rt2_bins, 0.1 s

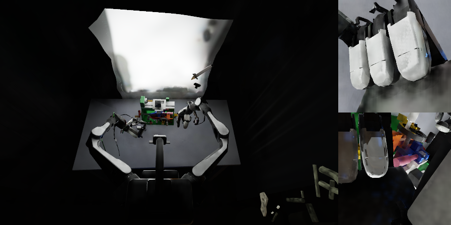R 396 -150 133, -76 61 -21, -50 -34 80, 89, tips 34 133 70, 39 17 79, 26 76 4, 40 74 -8, 53 73 -26. L 438 124 93, 71 -52 -48, -70 -47 -53, 0, tips 37 -85 66, 35 -58 67, 20 -73 12, 33 -72 -2, 47 -71 -16. Camera -172 -18 1301, 51 -3 -86, -1 -100 2

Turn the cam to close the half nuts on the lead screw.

0 128 128 128 128 128 128 6 128 128 128 128 128 128 128 128 128 128 128 128 128 128 128 132 132 123 135 121 119 255 128 128 128 128 128 128 128 128 128 128 128 128 128 128 128
